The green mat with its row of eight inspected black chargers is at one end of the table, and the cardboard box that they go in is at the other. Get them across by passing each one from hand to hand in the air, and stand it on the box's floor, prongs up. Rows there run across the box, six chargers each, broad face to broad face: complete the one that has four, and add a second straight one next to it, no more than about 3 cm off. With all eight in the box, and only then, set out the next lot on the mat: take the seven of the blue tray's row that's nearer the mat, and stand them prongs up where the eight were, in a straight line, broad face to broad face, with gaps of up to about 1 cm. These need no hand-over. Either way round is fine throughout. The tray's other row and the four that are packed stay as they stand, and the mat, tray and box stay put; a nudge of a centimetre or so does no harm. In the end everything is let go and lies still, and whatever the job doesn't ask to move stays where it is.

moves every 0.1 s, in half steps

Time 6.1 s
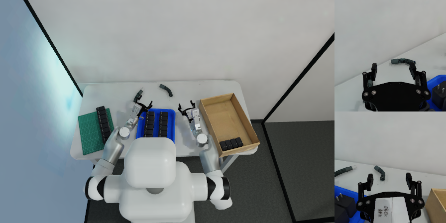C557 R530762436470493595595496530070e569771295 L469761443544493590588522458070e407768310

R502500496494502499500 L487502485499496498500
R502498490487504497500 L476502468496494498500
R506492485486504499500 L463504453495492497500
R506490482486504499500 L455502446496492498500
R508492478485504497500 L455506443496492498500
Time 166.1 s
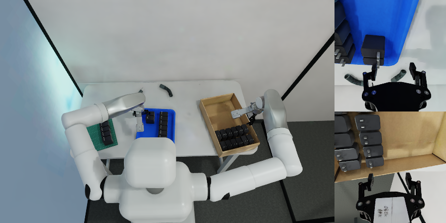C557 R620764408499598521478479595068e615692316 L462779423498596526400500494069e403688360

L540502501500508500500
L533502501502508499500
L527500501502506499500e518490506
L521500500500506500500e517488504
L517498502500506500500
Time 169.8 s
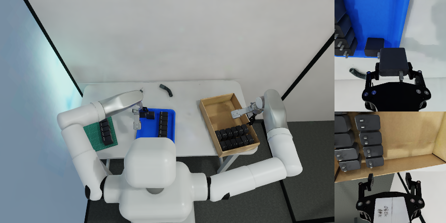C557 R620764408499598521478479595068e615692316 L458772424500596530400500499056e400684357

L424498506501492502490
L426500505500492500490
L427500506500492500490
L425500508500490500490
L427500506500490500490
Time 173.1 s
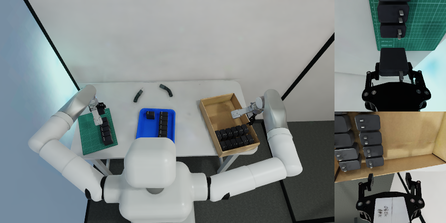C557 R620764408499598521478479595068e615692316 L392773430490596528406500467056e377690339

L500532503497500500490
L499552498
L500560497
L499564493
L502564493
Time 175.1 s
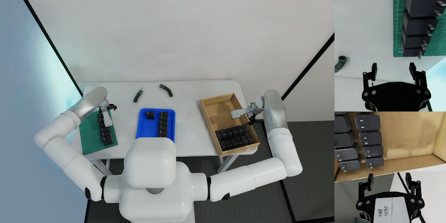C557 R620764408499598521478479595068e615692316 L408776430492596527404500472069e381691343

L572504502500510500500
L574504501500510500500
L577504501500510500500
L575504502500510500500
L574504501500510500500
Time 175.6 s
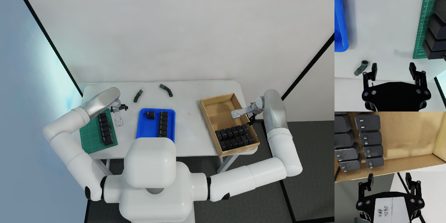C557 R620764408499598521478479595068e615692316 L426777431494596528402500479069e388691350

L574504501500510500500
L575504500500510500500
L574504501500510500500
L574504501502510499500
L572504502502510499500
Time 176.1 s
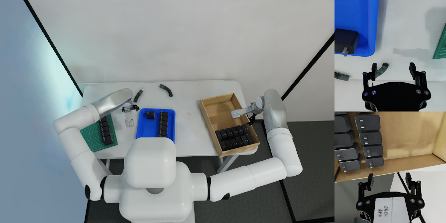C557 R620764408499598521478479595068e615692316 L444778431496595529401500487069e396691356

L574504501500510500500
L574504501500508500500
L572504502500508500500
L544502503
L538502502500506500500
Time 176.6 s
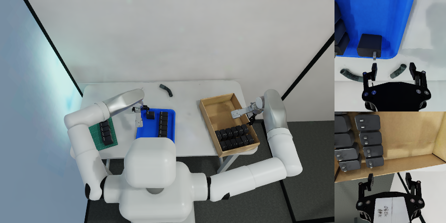C557 R620764408499598521478479595068e615692316 L459779432498595530400500494069e405692361

L541502502500506500500
L541502499
L531502500502506499500
L527502501502508499500
L521500500
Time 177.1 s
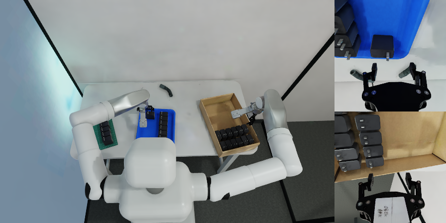C557 R620764408499598521478479595068e615692316 L467780432500595530400500499069e409692363

L518500500500504500500
L518500500500506500500
L520500499500506500500
L518500500500506500500
L517500502500506500500
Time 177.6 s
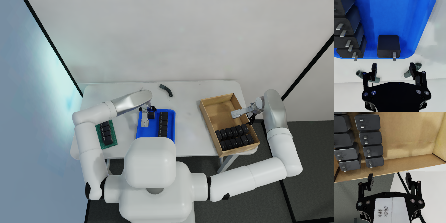C557 R620764408499598521478479595068e615692316 L471780432501595531400500504069e412692364

L517500502500506500500
L513500500
L507500499
L504500499
hold
hold
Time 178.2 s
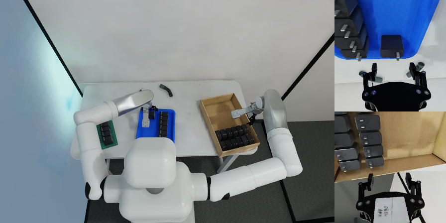C557 R620764408499598521478479595068e615692316 L473780432501595531400500506070e413692364

hold
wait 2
L501518504502500499500
L501538507504500499500
L498552504
L497558500501500502500
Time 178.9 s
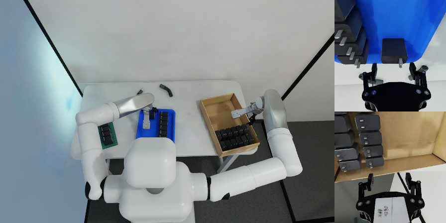C557 R620764408499598521478479595068e615692316 L474787434502594533400500506070e414696365

L497550500
L495542497
L496522498500500500473
L496510498500500500473
L497502500500500500481
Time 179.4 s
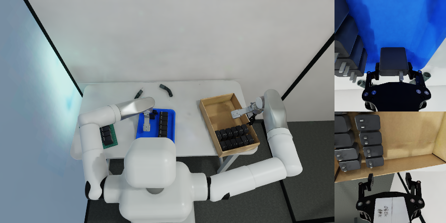C557 R620764408499598521478479595068e615692316 L473793433502594533400500507056e414699366

L497502500500500500487
L497480497500498500487
L497460497500498500487
L494424499
L490402498500498500490
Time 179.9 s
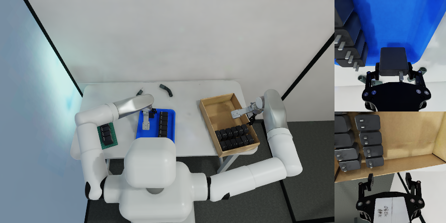C557 R620764408499598521478479595068e615692316 L473786432502595532400500506056e413696365

L471414503502496499490
L451438507503496500490
L434466505501492502490
L431478505500492500490
L427492503500492500490
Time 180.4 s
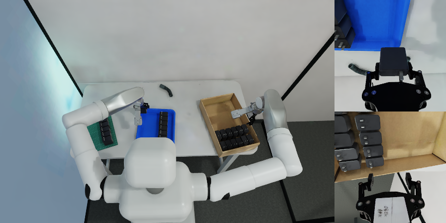C557 R620764408499598521478479595068e615692316 L459772433500594533400500500056e403689360

L425496508500492500490
L427500506500492500490
L427498506500490500490
L429500505500490500490
L428498508500492500490
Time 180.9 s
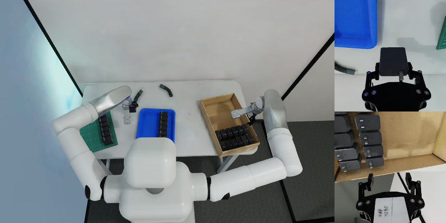C557 R620764408499598521478479595068e615692316 L443772434499594533400501494056e394689355

L427500506500492500490
L425498508501490502490
L426500505500490500490
L427498506500492500490e472514479
L425498508500492500490
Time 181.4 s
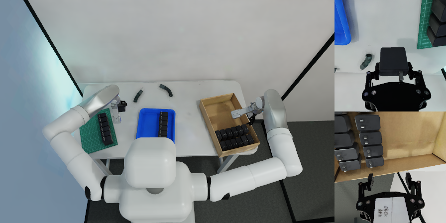C557 R620764408499598521478479595068e615692316 L423773436496595532401500487056e387691349

L428500508500490500490
L428500508500490500490
L427500506500490500490
L426502505500490500490
L427502503500492500490
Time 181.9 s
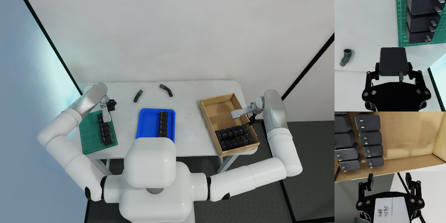C557 R620764408499598521478479595068e615692316 L406772438494594532402501480056e382692345

L454502502
L460502502500494500490
L460500502500494500490
L460500502498492501490
L470500502498494501490
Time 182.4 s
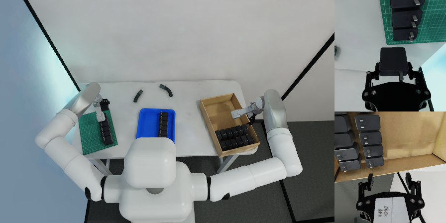C557 R620764408499598521478479595068e615692316 L396773438492595532403500475056e381693343

L473502502500494500490
L482502500
L482502500500494500490
L483500501500494500490
L480500501498494501490
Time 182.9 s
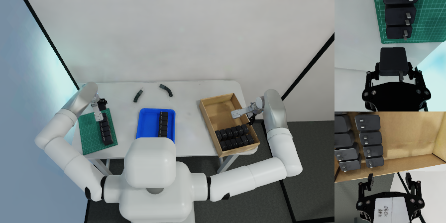C557 R620764408499598521478479595068e615692316 L392773439491595531404501471056e380693343

L482500500498494501490
L483500501500494500490
L483502501500494500490
L487502500
L492500499
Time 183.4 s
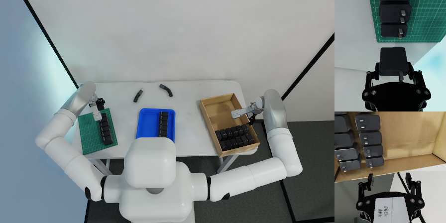C557 R620764408499598521478479595068e615692316 L389773439490595531405501467056e380693343

hold
hold
hold
hold
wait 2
L500516500
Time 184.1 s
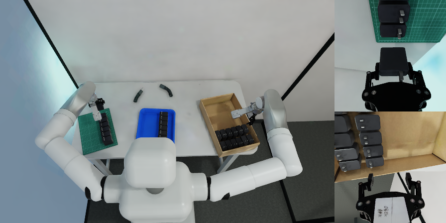C557 R620764408499598521478479595068e615692316 L389773439490595531406500467056e380693343

L501532502
L502554499
L503562497
L503566495
L505564493
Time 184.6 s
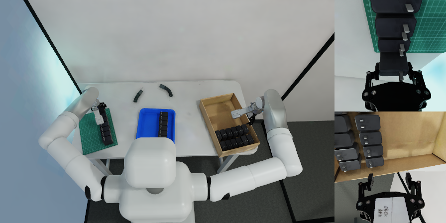C557 R620764408499598521478479595069e615692316 L388784439490594531406501467056e381698345

L503548495
L503536497
L503518500501500502514
L504508499500500500514
L504502499500500500512
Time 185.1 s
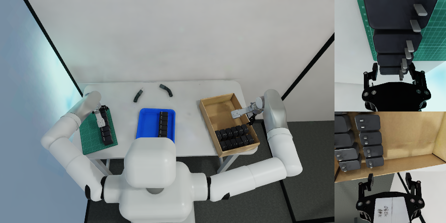C557 R620764408499598521478479595069e615692316 L389792438489594531406500466067e382700345

hold
L503484500
L503464500
L504436499
L506420498
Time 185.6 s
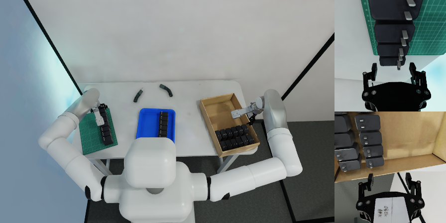C557 R620764408499598521478479595069e615692316 L389784437488595530406499466069e381697344

L507412496
L506412495
L506432495
L506452498e493496488
L504478499e495504494
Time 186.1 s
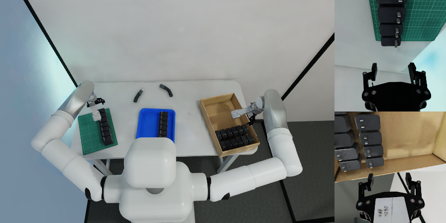C557 R620764408499598521478479595069e615692316 L389767436488594531406500466069e378692340

L506494501
hold
hold
hold
hold
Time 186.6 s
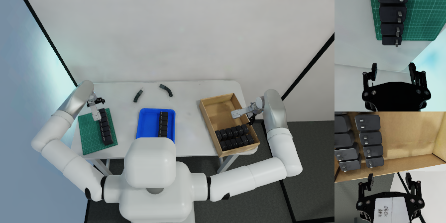C557 R620764408499598521478479595069e615692316 L389767436489594531406500466069e378693340

hold
hold
hold
hold
hold
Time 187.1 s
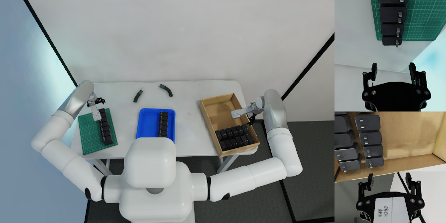C557 R620764408499598521478479595069e615692316 L390767436489594531406500466069e378693340

hold
hold
hold
hold
hold
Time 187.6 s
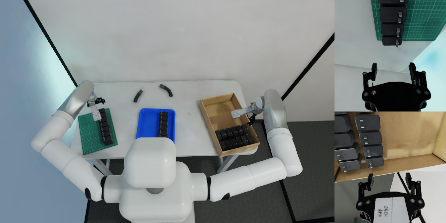C557 R620764408499598521478479595069e615692316 L390767436489594531406500466069e378693340

done
